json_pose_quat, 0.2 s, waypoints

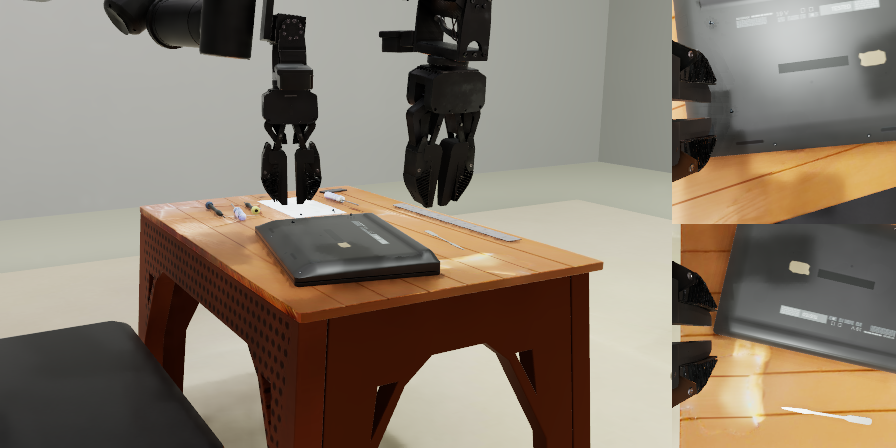R 398 -295 102, 0 13 -99, 100 -1 0, 13. L 319 -29 67, 0 -1 -100, -94 33 -1, 14. Camera -176 -1091 284, 46 86 -22, 88 -48 -1
{"right": {"position": [0.398, -0.295, 0.102], "rotation": [0.045, -0.707, -0.704, -0.047], "gripper": 0.013}, "left": {"position": [0.319, -0.029, 0.067], "rotation": [0.002, 0.580, -0.815, 0.007], "gripper": 0.014}}

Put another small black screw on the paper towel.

{"right": {"position": [0.397, -0.295, 0.103], "rotation": [0.047, -0.706, -0.705, -0.048], "gripper": 0.014}, "left": {"position": [0.316, -0.039, 0.057], "rotation": [0.004, 0.584, -0.812, 0.008]}}
